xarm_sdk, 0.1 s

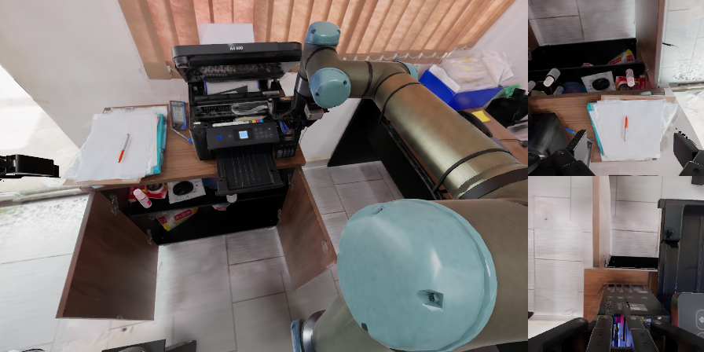R 601 -227 467, 3 0 -100, -7 100 0, 10. L 374 371 627, 48 2 -88, 0 100 3, 87. Camera 89 -4 988, 54 -14 -83, -14 -99 7
right.set_servo_cartesian([600.7, -227.2, 466.5, -180.0, 1.9, -176.2])
right.set_gripper_position(97)
left.set_servo_cartesian([374.3, 371.5, 627.5, 178.4, 28.8, 179.3])
left.set_gripper_position(845)

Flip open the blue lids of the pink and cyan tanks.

right.set_servo_cartesian([602.9, -226.6, 471.2, -180.0, 2.1, -176.3])
right.set_gripper_position(94)
